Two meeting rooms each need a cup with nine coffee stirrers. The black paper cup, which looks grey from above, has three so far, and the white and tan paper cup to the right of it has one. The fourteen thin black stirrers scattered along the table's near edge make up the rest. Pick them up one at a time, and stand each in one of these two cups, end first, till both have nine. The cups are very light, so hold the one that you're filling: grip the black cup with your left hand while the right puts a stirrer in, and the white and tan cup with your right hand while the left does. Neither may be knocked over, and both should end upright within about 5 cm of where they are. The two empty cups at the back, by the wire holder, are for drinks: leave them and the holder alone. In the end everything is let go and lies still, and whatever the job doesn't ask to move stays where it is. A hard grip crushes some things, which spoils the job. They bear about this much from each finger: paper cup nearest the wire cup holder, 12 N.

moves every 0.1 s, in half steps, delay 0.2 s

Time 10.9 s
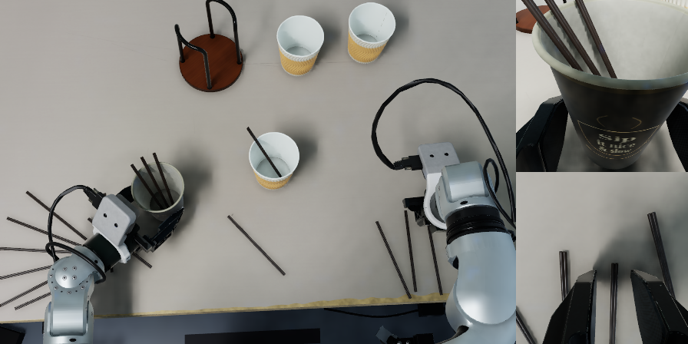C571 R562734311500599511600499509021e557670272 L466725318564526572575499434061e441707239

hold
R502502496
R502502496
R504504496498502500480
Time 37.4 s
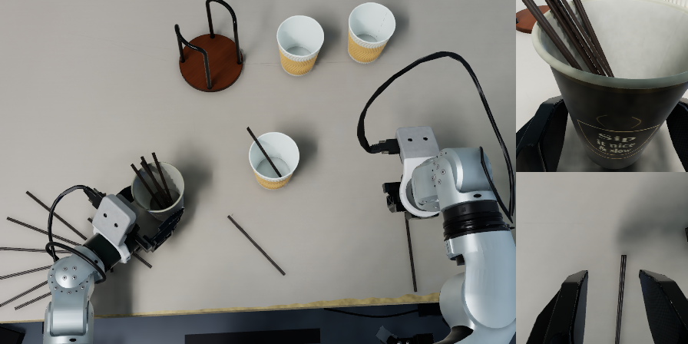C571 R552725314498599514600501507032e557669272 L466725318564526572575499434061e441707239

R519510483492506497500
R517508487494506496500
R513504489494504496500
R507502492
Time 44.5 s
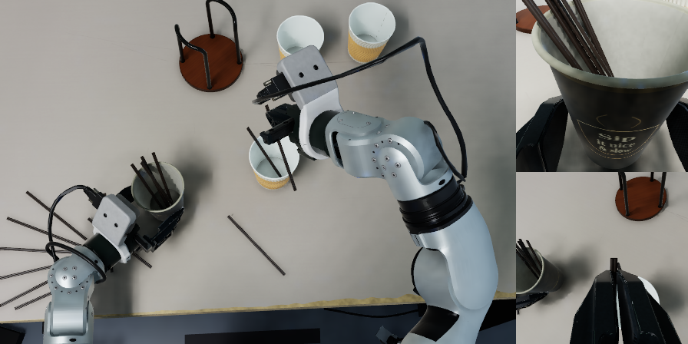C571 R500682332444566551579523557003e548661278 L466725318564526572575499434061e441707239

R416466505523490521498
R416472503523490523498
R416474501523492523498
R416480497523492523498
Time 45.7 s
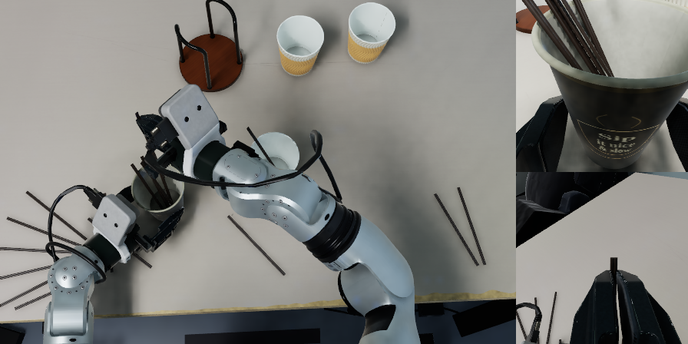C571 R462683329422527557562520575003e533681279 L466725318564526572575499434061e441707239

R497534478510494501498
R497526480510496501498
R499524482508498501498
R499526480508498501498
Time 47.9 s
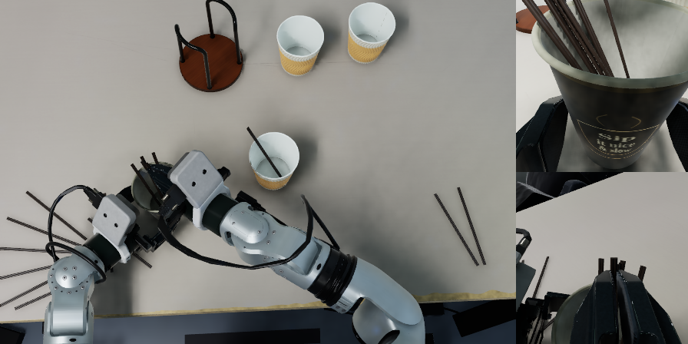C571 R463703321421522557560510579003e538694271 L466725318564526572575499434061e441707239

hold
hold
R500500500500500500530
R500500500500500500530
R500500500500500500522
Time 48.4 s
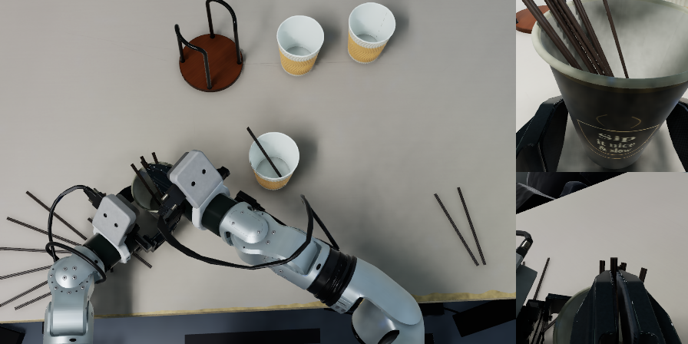C571 R462703321421522557560510579007e537694271 L466725318564526572575499434061e441707239

R500500500500500500505
hold
hold
hold
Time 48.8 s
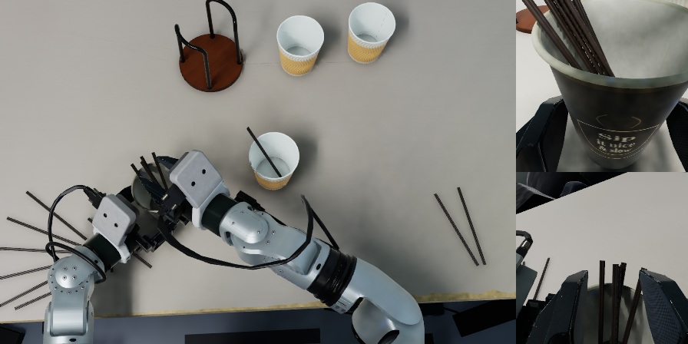C571 R462703321421522557560510579032e538694271 L466725318564526572575499434061e441707239

R523488517500500498500
R544476533500502494500
R559468546499502492500
R540474534500502494500
R548482531496502492500
R558486530495504490500
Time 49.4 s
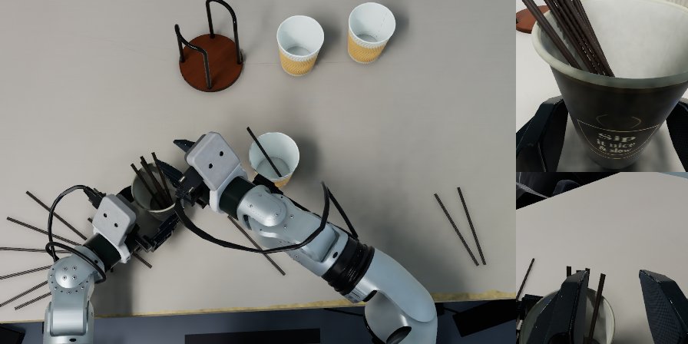C571 R469699327422524558561507579032e541690273 L466725318564526572575499434061e441707239

R575484539495506486500
R552488527496504492500
R556492525493504490500
R566496522491506491500
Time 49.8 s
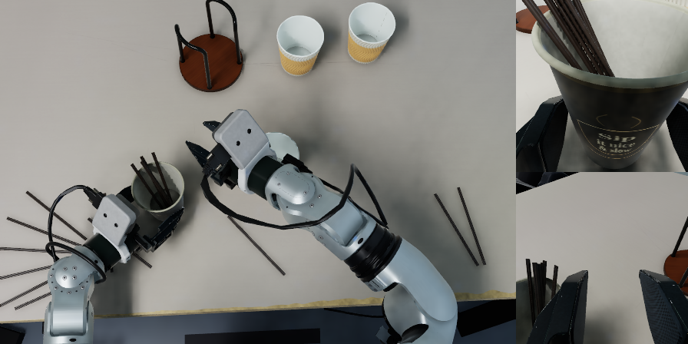C571 R479697332425530559563505577032e546686274 L466725318564526572575499434061e441707239

R584496529489510487500
R559496520491506491500
R561498516491506491500
R569502514489508489500
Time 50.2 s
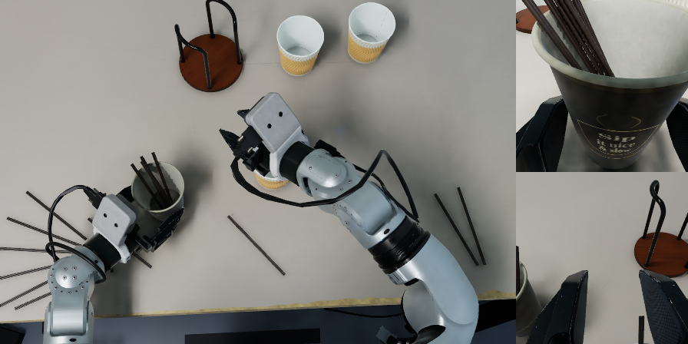C571 R491697336430538560566504575032e551681273 L466725318564526572575499434061e441707239

R587502517489512485500
R561500510491508491500
R563504506489508491500
R570510504487508489500
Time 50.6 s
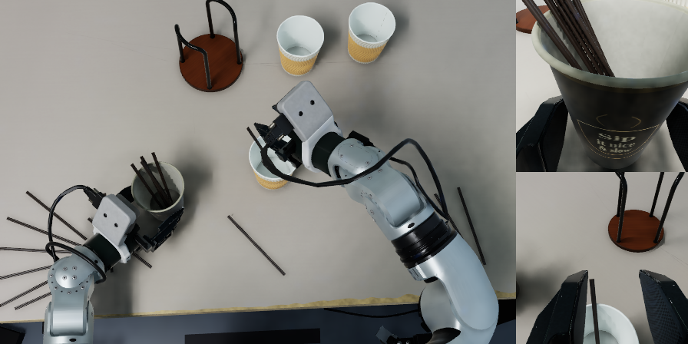C571 R502698338436546561570503572032e555677272 L466725318564526572575499434061e441707239

R588514504485512485500
R566510504489510489500
R564516498487510489500
R570522494485512487500
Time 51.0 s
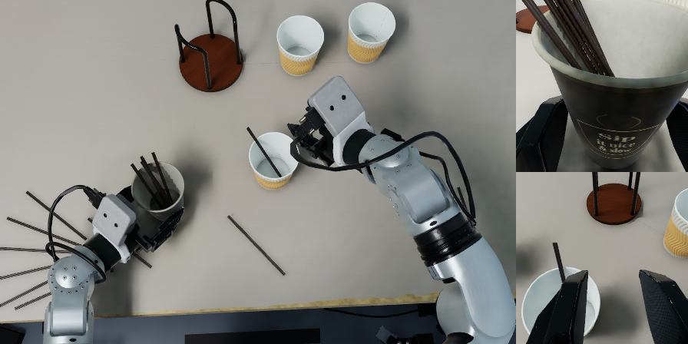C571 R514700338441555560573504568032e558674270 L466725318564526572575499434061e441707239

R586530493483514485500
R564520494487510489500
R563524490487510489500
R567528486483512487500
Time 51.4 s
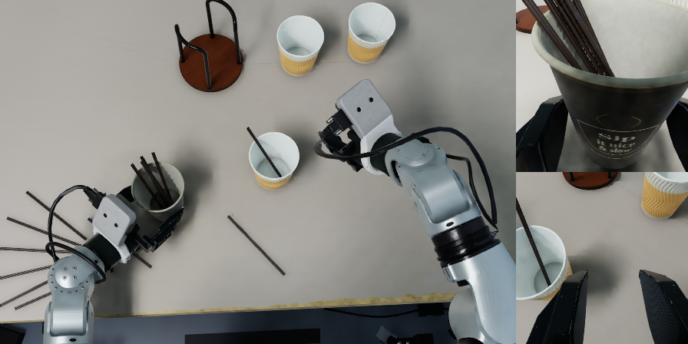C571 R525705336449564557577504564032e560672268 L466725318564526572575499434061e441707239

R581534483481514483500
R563530484483512487500
R563526484485512487500e507502490
R569528478485512487500e509504489
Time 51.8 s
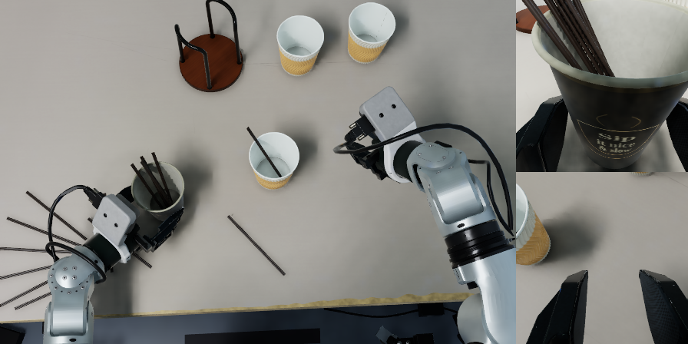C571 R535711334456573553580505560032e562671267 L466725318564526572575499434061e441707239

R582534473481516485500
R563524480487512489500
R563526476485512487500
R570530470481512487500
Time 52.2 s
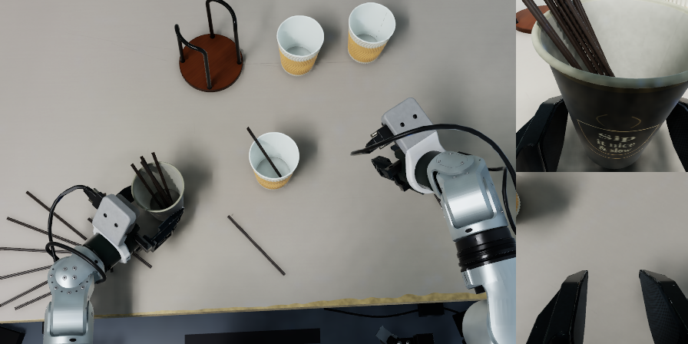C571 R544716330464580548583504555032e563672265 L466725318564526572575499434061e441707239

R580534463479516485500
R566528470483514487500
R556522472487512489500
R550520473487510489500
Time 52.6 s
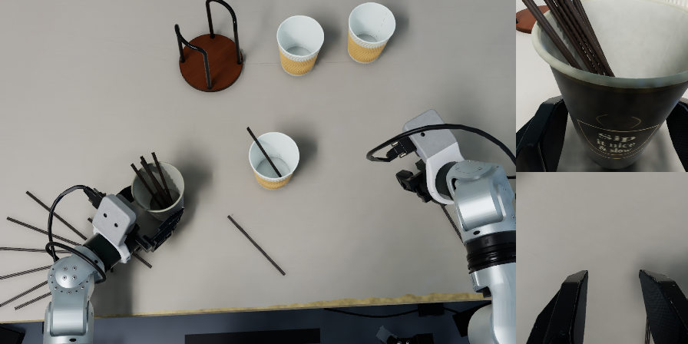C571 R554721325472587542586503551032e564671264 L466725318564526572575499434061e441707239

R550518473487510491500
R545514477489510491500
R541512479492510493500
R537510484494508492500
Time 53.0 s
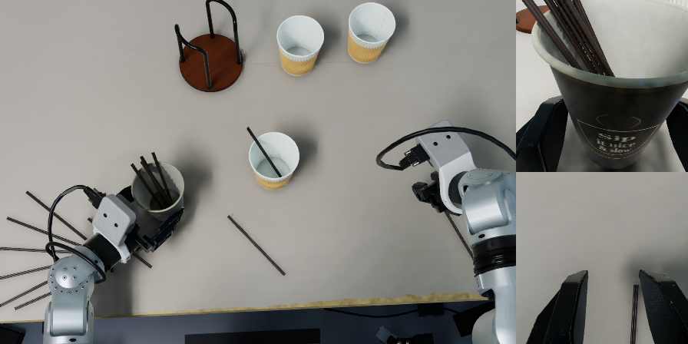C571 R560724321478590537588502548032e565671263 L466725318564526572575499434061e441707239

R533508484494508494500
R531506486494508494500
R529506486494508494500
R531508486494508494500
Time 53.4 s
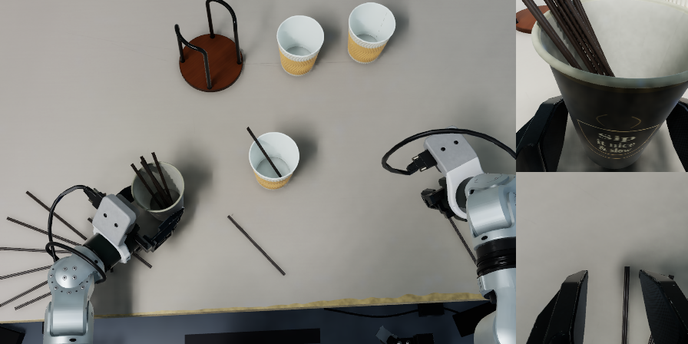C571 R563726319481592534589501546032e565671263 L466725318564526572575499434061e441707239

R525504488496506494500
R521502491498506496500
R518500493498506496500
R516500495
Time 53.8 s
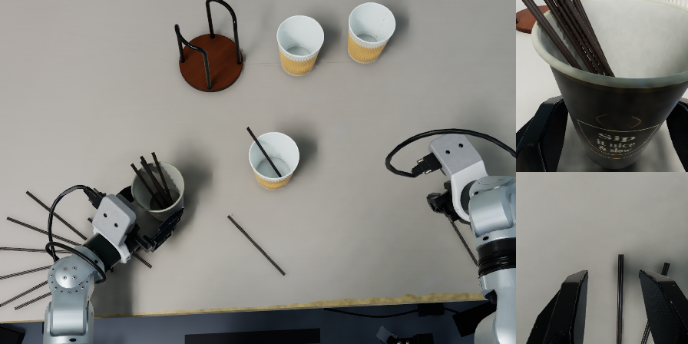C571 R565727318483593532590501545032e565671263 L466725318564526572575499434061e441707239

R514500495
R514498497
R512498497
R508498499
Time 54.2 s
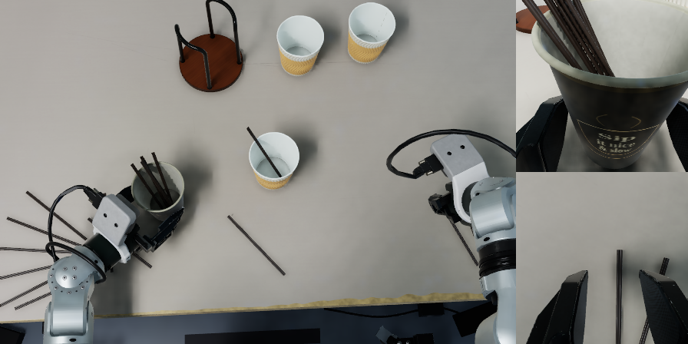C571 R566727317484593532590501544032e565671262 L466725318564526572575499434061e441707239

R504498500
hold
hold
hold
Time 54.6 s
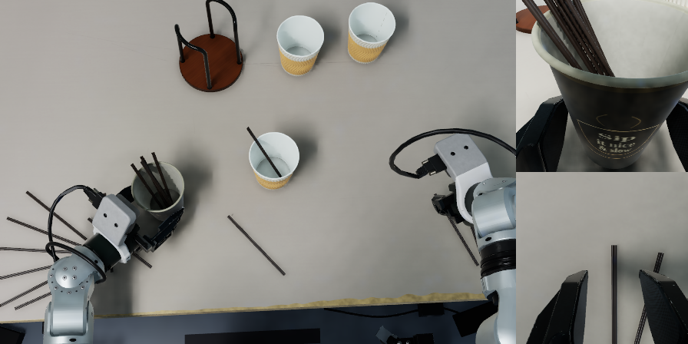C571 R567727317485594532591500542032e566671262 L466725318564526572575499434061e441707239

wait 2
R500512504500498502489
R499520508500500502489
R501528510500500500493
R502522504
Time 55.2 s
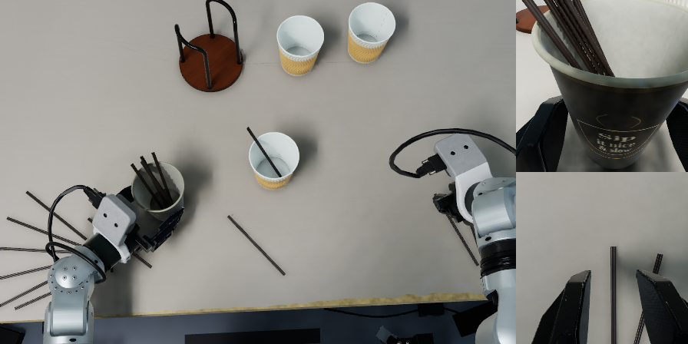C571 R567727318484593532590500543025e565671263 L466725318564526572575499434061e441707239

R502520500
R502518498
R498522496
R500522498
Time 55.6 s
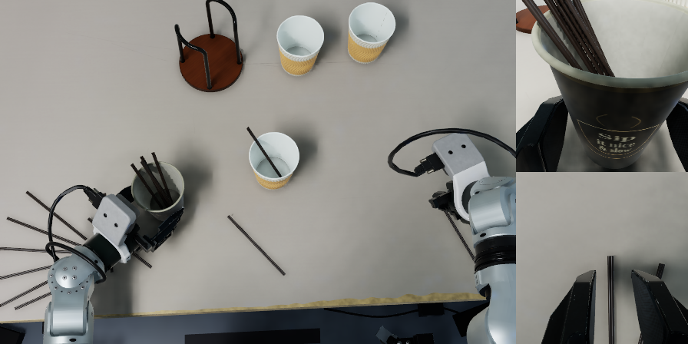C571 R567730319484593532591501542022e564673264 L466725318564526572575499434061e441707239

R500522498
R500516500
R502510498
R500506498
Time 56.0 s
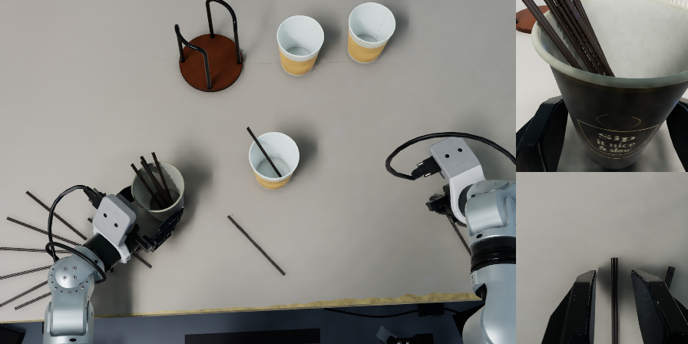C571 R567733319484593532591501542022e563675264 L466725318564526572575499434061e441707239

R498506498
R500506498
R500506498
R500504498
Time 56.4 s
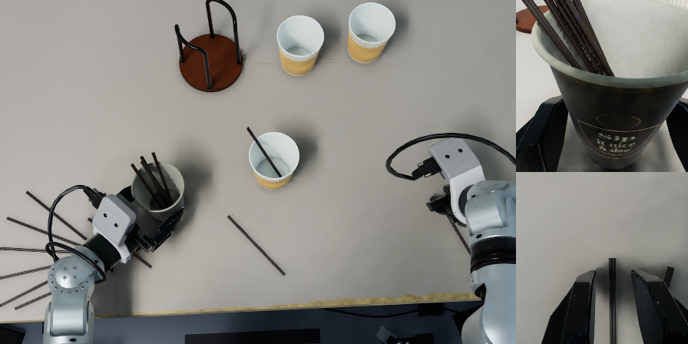C571 R567734319484593532591501542022e563675264 L466725318564526572575499434061e441707239

hold
hold
hold
R500502498500500500479
R500502498500500500479
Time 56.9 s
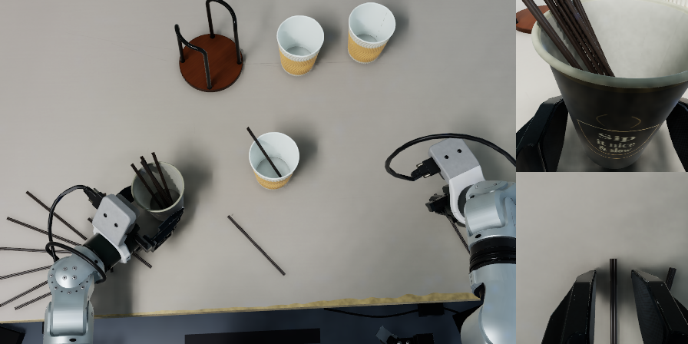C571 R567734319484593532591500542022e563675265 L466725318564526572575499434061e441707239

R500502498500500500491
hold
hold
hold
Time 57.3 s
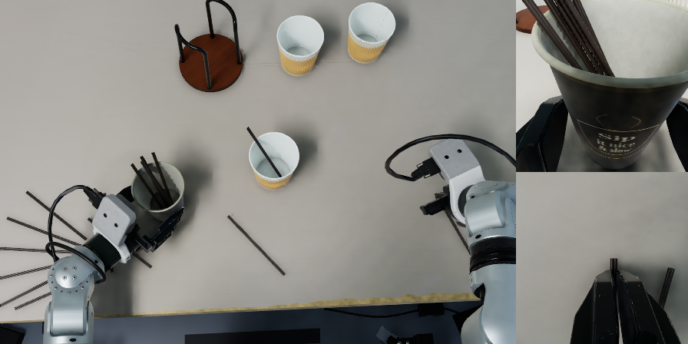C571 R567734319485593532590500543003e563675264 L466725318564526572575499434061e441707239

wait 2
R500466498
R500432498
R498438502
R494464506
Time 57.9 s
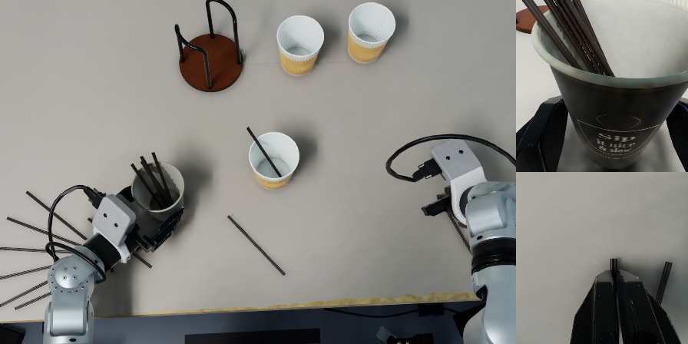C571 R568732318486594532591499542003e564674264 L466725318564526572575499434061e441707239

R494488504
R497488508
R499488508
R499488508
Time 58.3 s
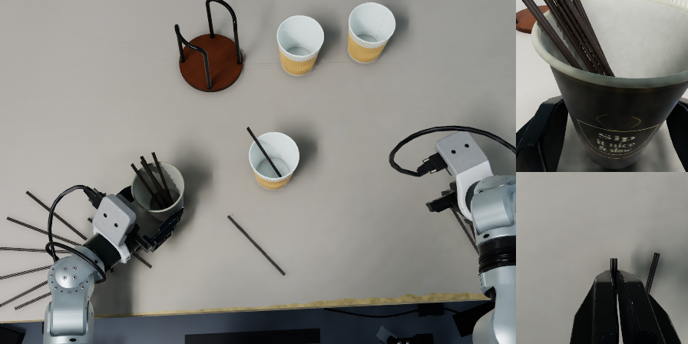C571 R568727317486594531591500542003e565671263 L466725318564526572575499434061e441707239

R498490506
R498492506
R498494504
hold
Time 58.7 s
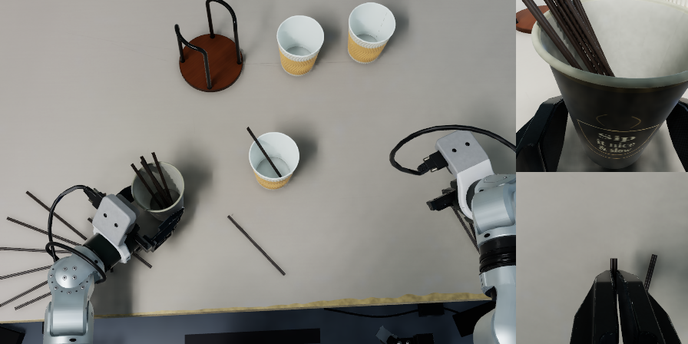C571 R568726318486594532591500542003e565671263 L466725318564526572575499434061e441707239

hold
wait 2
R467472524508496507498
R437444546519490515498
R409426558527486520498
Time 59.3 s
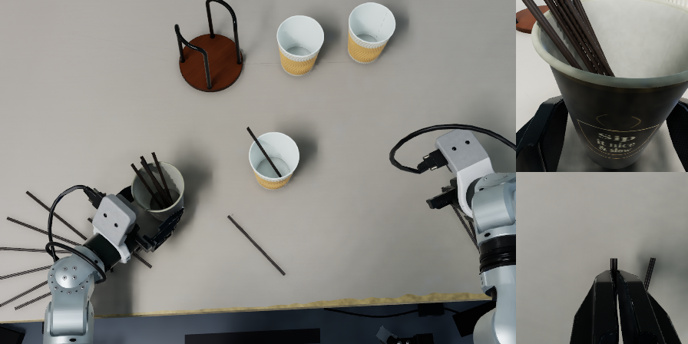C571 R567725319485593533590500543003e565670264 L466725318564526572575499434061e441707239

R399424556529484522498
R391422553530484524498
R389420551532484524498
R389418545532482524498
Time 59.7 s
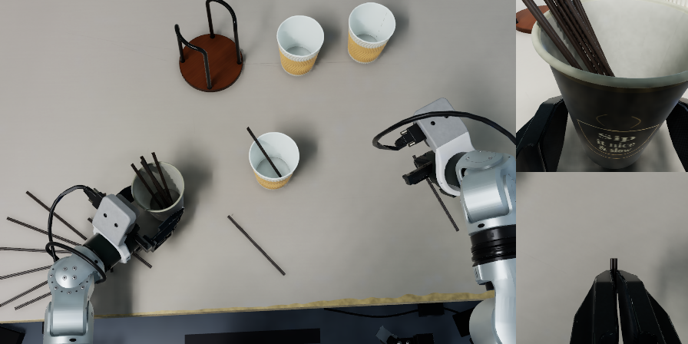C571 R553713328472585545587502550003e563668266 L466725318564526572575499434061e441707239

R386414539534482526498
R386412533534482526498
R383410527534482528498
R381408522536480528498
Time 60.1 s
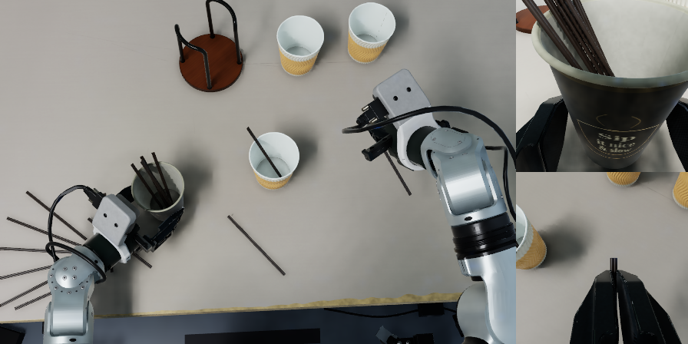C571 R534700336456571556581504558003e560668269 L466725318564526572575499434061e441707239

R381408518536480528498
R392420511532484526498
R404434504526486524498
R414444501523488523498
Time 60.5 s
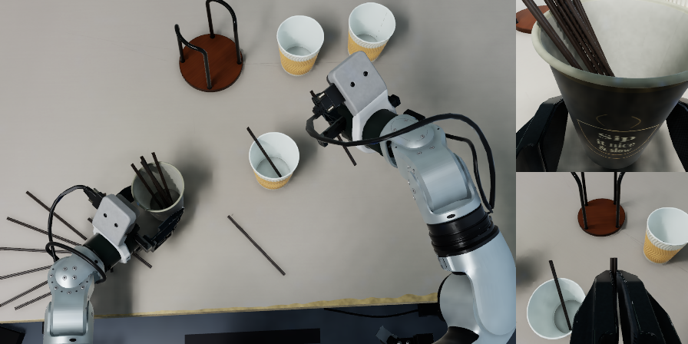C571 R515687340441552562574504567003e557670272 L466725318564526572575499434061e441707239

R440462500517490515498e475520514
R438470496515490515498
R434474494515492517498
R419474489517490521498
